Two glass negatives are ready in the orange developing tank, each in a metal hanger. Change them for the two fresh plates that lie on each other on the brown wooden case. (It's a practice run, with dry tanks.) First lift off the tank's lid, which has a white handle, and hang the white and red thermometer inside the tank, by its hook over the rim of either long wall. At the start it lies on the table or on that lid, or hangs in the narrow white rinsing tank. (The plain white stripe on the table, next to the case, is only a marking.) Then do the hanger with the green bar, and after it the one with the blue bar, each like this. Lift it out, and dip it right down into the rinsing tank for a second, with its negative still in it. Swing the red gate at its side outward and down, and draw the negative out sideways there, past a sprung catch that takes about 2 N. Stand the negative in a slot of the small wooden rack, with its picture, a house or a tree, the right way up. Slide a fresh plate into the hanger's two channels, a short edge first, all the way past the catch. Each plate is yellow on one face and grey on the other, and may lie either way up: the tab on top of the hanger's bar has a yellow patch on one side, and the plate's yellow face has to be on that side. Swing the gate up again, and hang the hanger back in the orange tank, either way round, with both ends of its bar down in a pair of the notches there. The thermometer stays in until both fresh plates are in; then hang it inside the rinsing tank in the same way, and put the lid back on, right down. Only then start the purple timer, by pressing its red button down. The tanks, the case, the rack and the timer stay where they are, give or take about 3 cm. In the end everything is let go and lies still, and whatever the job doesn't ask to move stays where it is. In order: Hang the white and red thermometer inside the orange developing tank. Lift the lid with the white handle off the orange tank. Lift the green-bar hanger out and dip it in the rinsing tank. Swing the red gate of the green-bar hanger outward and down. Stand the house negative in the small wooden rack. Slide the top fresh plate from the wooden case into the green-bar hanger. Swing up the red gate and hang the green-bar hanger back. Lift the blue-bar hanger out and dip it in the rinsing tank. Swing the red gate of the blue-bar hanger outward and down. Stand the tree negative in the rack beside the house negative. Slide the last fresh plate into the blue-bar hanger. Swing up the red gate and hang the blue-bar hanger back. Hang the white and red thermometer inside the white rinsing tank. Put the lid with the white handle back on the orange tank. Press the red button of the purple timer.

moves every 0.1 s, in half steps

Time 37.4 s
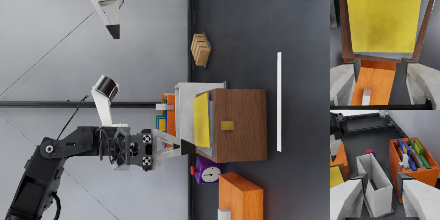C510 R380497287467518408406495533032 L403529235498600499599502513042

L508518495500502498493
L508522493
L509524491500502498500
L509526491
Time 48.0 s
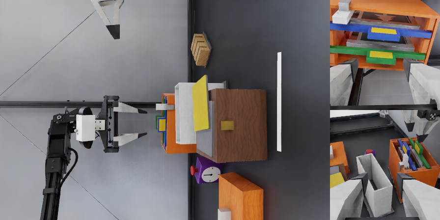C510 R380497287467518408406495533032 L344516242502600501496501400051

L482510497500512498500
L482506495502512498500
L482510495500512498500
L484508495500512498500
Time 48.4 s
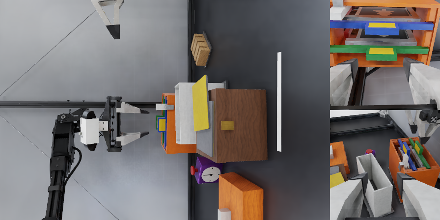C510 R380497287467518408406495533032 L342517242502600501489501401051

L488506497500508500500
L492502497
L494500496
L496498496
L496500496
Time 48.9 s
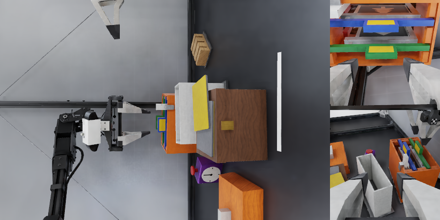C510 R380497287467518408406495533032 L341518242502600500486501401051

L496498496
L496500496
hold
hold
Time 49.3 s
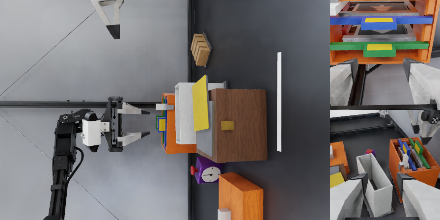C510 R380497287467518408406495533032 L340518241502600501486501401051

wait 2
L502512500
L500524500
L502530500
L504530502
L502526500
